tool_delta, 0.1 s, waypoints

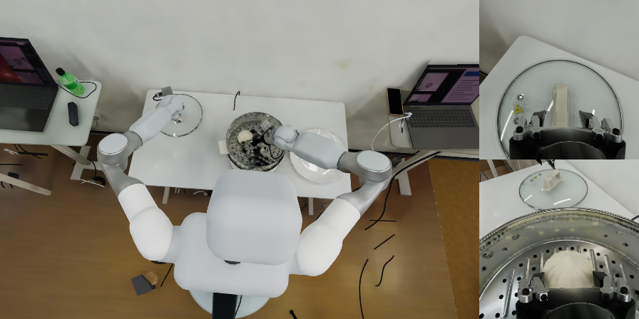R 46 1194 560, -53 76 36, 57 0 82, 68. L -334 1247 753, -18 87 47, 94 0 35, 55. Camera 1359, 1 94 35, 100 -1 0

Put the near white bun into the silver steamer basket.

R500500500500500500459 L500501500500500500501
